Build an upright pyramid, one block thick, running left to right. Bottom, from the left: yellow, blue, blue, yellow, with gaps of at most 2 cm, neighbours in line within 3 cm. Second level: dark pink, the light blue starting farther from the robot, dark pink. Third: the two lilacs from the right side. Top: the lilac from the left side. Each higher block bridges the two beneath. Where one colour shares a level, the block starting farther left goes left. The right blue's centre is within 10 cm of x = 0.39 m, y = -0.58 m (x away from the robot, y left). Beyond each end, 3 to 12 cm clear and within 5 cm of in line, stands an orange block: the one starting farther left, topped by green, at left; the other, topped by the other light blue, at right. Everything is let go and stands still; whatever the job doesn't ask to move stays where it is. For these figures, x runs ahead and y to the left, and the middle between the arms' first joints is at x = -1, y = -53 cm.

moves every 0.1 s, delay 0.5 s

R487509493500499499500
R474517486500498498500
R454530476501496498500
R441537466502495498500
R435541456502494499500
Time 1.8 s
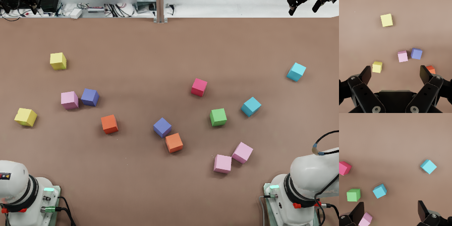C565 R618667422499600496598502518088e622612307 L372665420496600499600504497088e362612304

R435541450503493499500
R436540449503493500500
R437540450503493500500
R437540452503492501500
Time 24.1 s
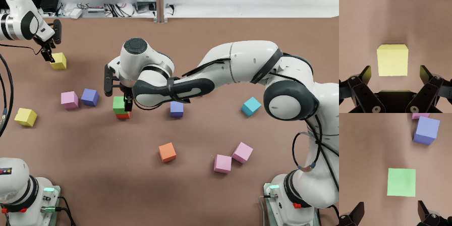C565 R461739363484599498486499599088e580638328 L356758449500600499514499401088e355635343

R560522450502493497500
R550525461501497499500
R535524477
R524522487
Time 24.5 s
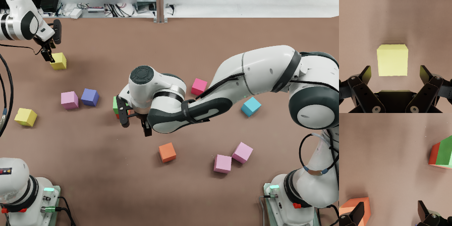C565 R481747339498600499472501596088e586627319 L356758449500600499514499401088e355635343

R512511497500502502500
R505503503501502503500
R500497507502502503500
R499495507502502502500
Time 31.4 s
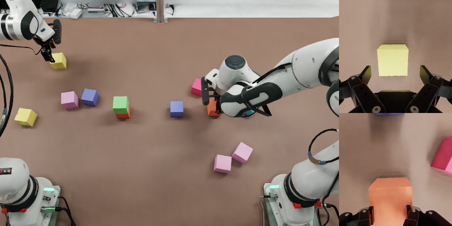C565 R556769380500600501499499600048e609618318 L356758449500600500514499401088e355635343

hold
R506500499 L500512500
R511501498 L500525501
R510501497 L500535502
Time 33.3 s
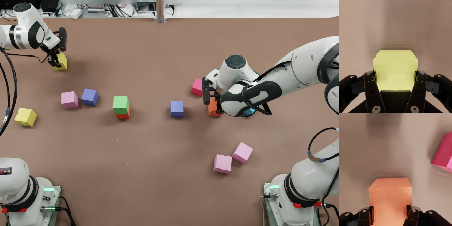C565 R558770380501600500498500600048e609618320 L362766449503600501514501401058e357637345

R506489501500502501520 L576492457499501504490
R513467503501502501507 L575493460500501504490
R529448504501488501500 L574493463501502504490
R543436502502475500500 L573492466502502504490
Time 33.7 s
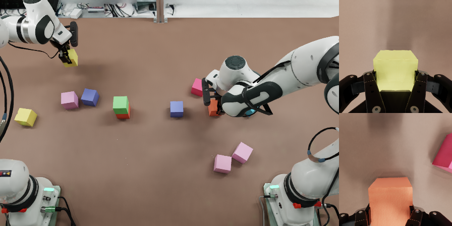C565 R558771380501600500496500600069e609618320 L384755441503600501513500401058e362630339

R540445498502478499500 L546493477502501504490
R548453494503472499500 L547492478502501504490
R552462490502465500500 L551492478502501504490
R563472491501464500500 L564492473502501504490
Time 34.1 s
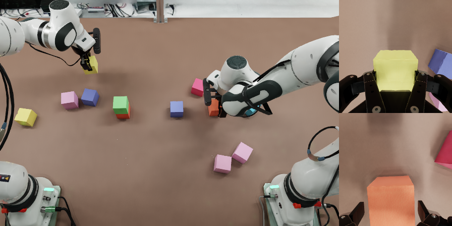C565 R562767381499600498491502600088e611617316 L414754427504600498511498401058e371627333

R574478494501467501500 L575491470502502504490
R567493495502479501500 L580491471502502505490
R554507494501489501500 L580492473502502505490
R532516494502496501500 L581495477501502504490
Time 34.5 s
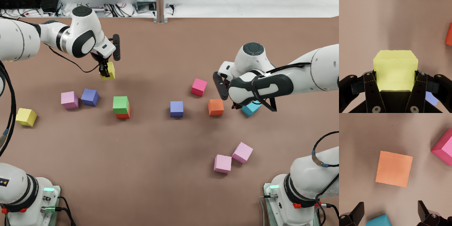C565 R575754382500600499459501591088e614612303 L433753418504600498509498400058e377626331

R517520496 L582499479501502504490
R507514499 L582501481501501504490
R502509501 L583502482501501504490
R501505504 L585502482501501504490
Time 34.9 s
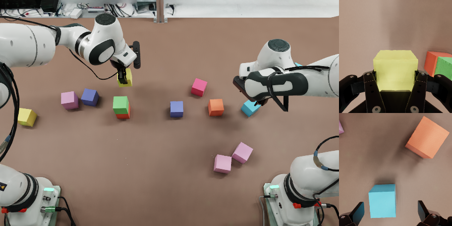C565 R596754382501600498439502580088e616610297 L458749406503600499507499400058e384627329

R501502505 L586502482502501504490
R501501505 L585502483502501504490
R502501505 L584502483502501503490
R502501505 L576503487502500503490
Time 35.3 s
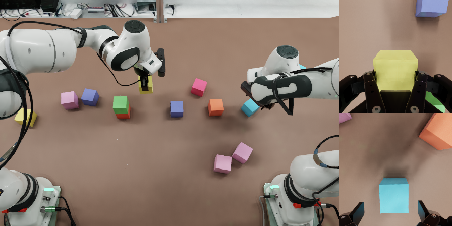C565 R598758380501600499439501579088e617610297 L480748397503600498505498400058e393631329

R501501505 L569504490503500503490
R501501505 L559511493503499504490
R501501505 L552517495503499503490
R501501504 L537531498504499503490
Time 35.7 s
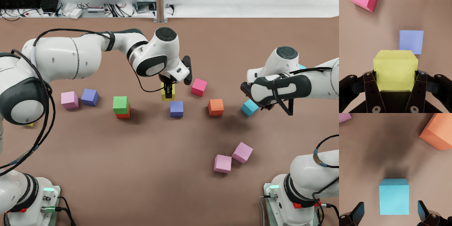C565 R598758380501600499439501579088e617610298 L508746385503600497502497400058e406642330

R501501504 L523543502504498503490
R501501503 L505550505504498504490
R501501503 L495551509504498503490
R501501503 L492544510505499502490
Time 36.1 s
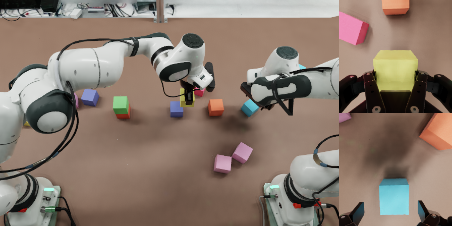C565 R598758380501600499439501579088e617610298 L524747379503600496501496400058e416653329

R501502502 L490537509505499502490
R500501501 L491523506505500503490
L493512506505500503490
L495504506505499502490
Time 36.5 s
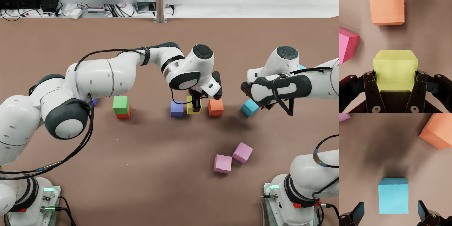C565 R599758381501600500439501579088e617610298 L528762378502600495501495400058e422663330

L496502506505499502490
L495502506504499502490
L494502505504500503490
L494502505504500503490
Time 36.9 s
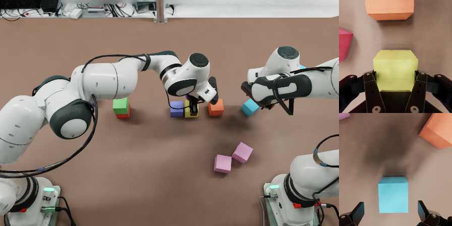C565 R599758381501600500439500579088e617610298 L527769378502600496501496400058e422665331

R498501500 L495502505504500503490
R498501500 L495502505504500503490
L495502505504500503490
L495501505504500503490
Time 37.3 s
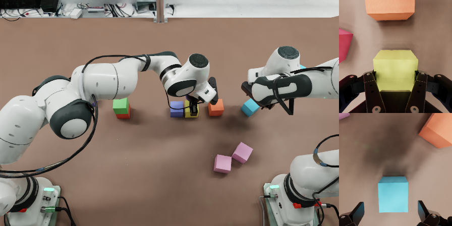C565 R599758381500600500439500579088e617610298 L527769378502600496502496400058e422665331

L495502505504500503490
L495501503503499503490
L496501503503499502490
L496501503503499502490
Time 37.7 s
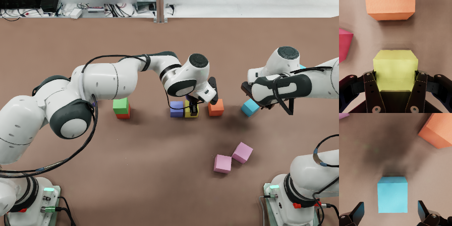C565 R599758381500600500438500579088e617610299 L527769378502600496502496400058e422665331

L496501502503500502490
L496501502503500502490
L496501502503500502490
L496501502503500502490
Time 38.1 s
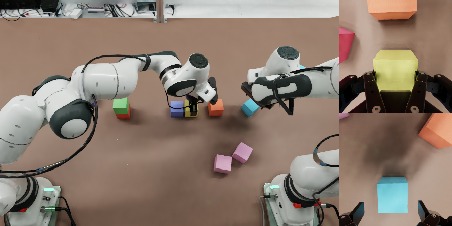C565 R599758381500600500438500579088e617610299 L527769379502600497502497400058e422665331

L496501503503500502490
L497500502
hold
hold
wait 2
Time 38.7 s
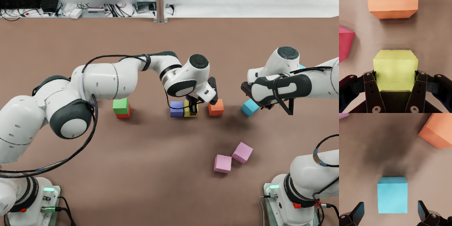C565 R599758381500600500438500579088e617610299 L526769379501600498501498400058e422665331

hold
hold
hold
hold
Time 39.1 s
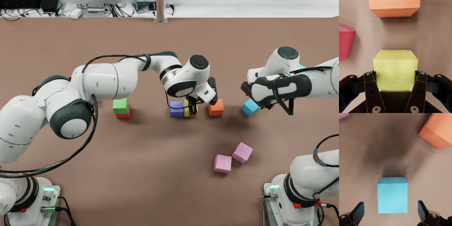C565 R599758381500600500438500579088e617610299 L526770380501600499502499400058e422665331

hold
hold
hold
hold
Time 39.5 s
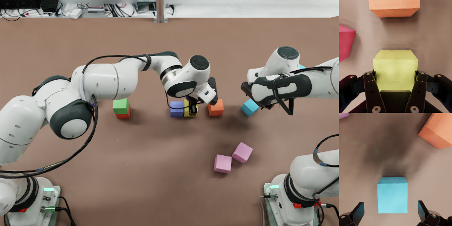C565 R599758381500600500438500579088e617610299 L526769379500600500502500400058e422665331

hold
R500512501500499500500 L502506500
R499525503500498500500 L504511500
R499535503 L504513500
R499542501 L505515500
R499536501 L505514501500499499530
R499528501 L506513502500499499530
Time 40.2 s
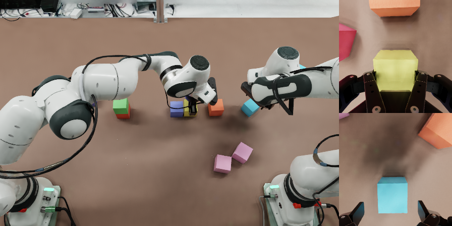C565 R599759382501600501438500578088e617611302 L525769380500600500502500400058e422665330

R500516503499501501460 L506510502500500499530
R500508504499501501460 L506508502500500499522
R500503503500500500460 L506485502500500499508
R501501502500500500460 L506464502
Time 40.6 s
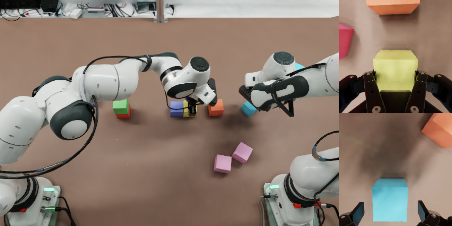C565 R598769382501600501436500577088e618613309 L525771379499600500502500400062e422665330

R493485500500500500460 L490442504500501499500
R486469497500501500460 L472427504499502500500
R468450496500514500460 L444435505498503500500
R455434494500528500460 L420449504497505500500
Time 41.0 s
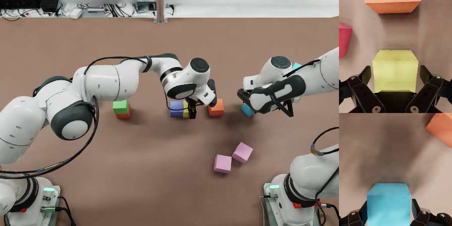C565 R598772382500600500437500577055e618615314 L525772379499600500502500400088e422664330

R444432493500539499490 L404469503496506500500
R439437491500546499490 L398482500495507499500
R434452489500543499490 L398489496495507498500
R431465490499538500490 L402490495495508498500
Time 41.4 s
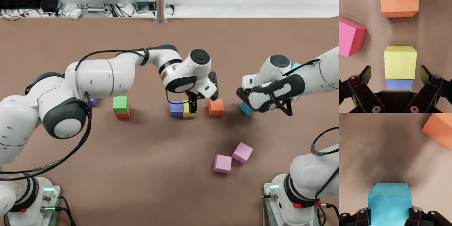C565 R595769383499600500439500579053e617614311 L522754383500600504502504400088e416654329

R438488491499525501490 L405488495496508497500
R447505494498514501490 L409486496497508497500
R465519496497506500490 L411484498498507497500
R477528499497503500490 L413483499498507497500
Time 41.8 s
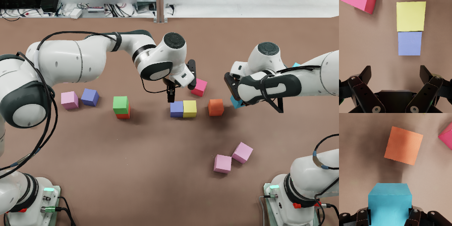C565 R573750383500600502481499598053e613611300 L489745388497600503497503400088e398633326

R486523502497502501490 L414483501498507496500
R491515502498501501490 L415483503499507496500
R494506502 L415489505500507496500
R497500503 L416494506500507496500
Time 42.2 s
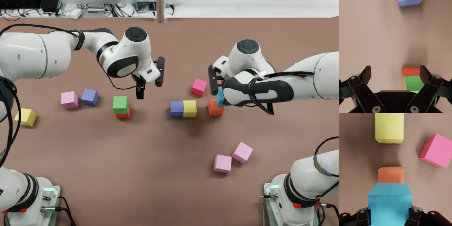C565 R558750380501600502497498600053e611612301 L459743390496600501491501400088e383621318

R498498503 L424510506500506496500
R499498502 L432524506500505496500
L453536505500504495500
L470544505500503495500
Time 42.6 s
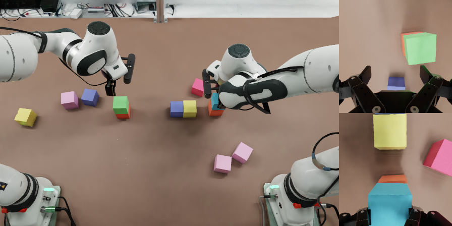C565 R556755380500600500497500600053e611613307 L429740393496600500485499401088e373614309

L487540506500503496500
L497536508499503496500
L503524511499503497500
L506514513500503498500
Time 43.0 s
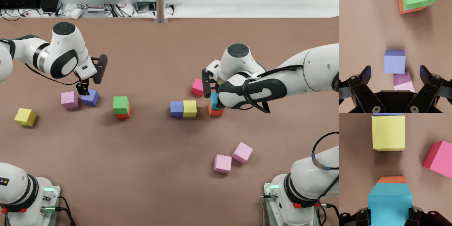C565 R556755381500600500498500600053e611613307 L407746394496600500483499402088e369612305

L506506514500503498500
L507501514501503498500
L506500514501503498500
L506500514501503498500
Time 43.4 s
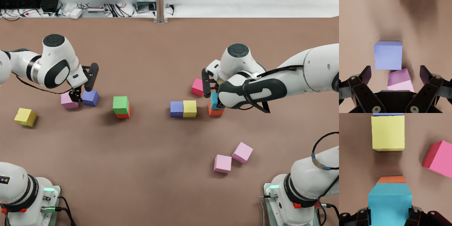C565 R556754381500600501498499600053e611613307 L401757392498600499483499401088e368613309

L506500513501503498500
L506500513501503498500
L506500513501503499500
L506500513500503499500
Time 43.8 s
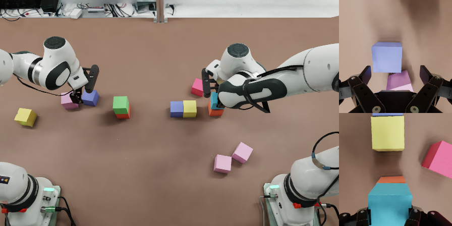C565 R556754381500600501498499600053e611613307 L402758392499600499483499401088e368614310

L506500513500503499500
L506500513500503499500
L506500513500503499500
L506500513500503499500
L505501512500503499500
L504502509
L503503505
L502503502
L502502501
L502501501
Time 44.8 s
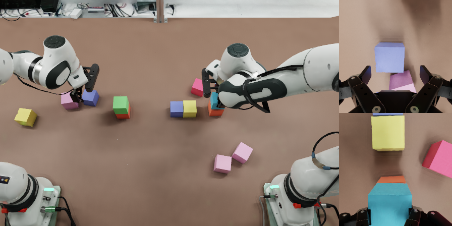C565 R556754381500600500498500600053e611613307 L402758394499600500481500402088e368614311

hold
hold
hold
hold
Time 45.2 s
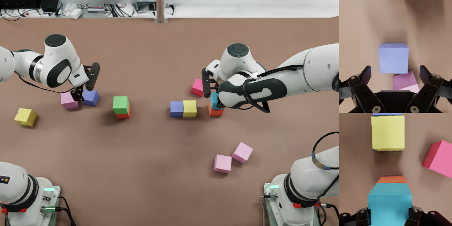C565 R556754381500600500498500600053e611613307 L403758395500600500481500402088e368615312

R500506501 L501513501
R500511501 L501526501500501500500
R500513501 L502535502
R499514502 L503540504
R498512503500501502536 L503534504
R498509504500501502536 L502525504
